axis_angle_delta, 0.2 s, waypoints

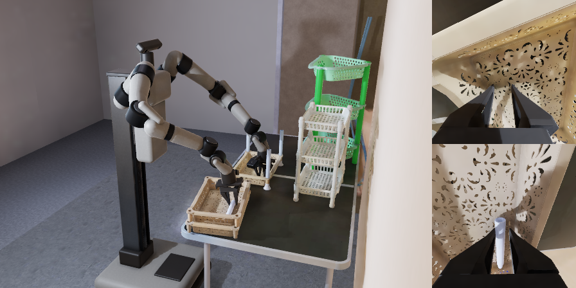R 481 -262 65, 17 2 -98, 98 14 17, 25. L 506 117 17, 1 -5 -100, -95 31 -2, 33. Camera 918 -1653 842, -32 88 -34, 94 34 0

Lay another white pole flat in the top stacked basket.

right position: 0.1 0.1 0.6; rotation: 0.41 -0.50 0.76 0.4; gripper: 2.6
left position: -0.7 0.3 -0.9; rotation: 0.19 0.98 0.10 1.0
